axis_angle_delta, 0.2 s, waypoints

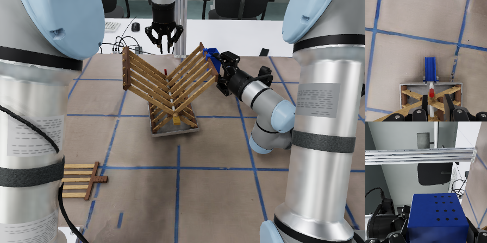R 588 -122 216, 86 52 -1, -1 1 -100, 67. L 697 53 208, 6 1 -100, 18 -98 0, 24. Camera -88 -10 630, 70 -1 -72, 0 -100 1

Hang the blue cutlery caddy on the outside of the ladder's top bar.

right position: 0.1 -0.1 -0.2; rotation: -0.10 -0.95 -0.29 0.3; gripper: 2.6
left gripper: 2.4
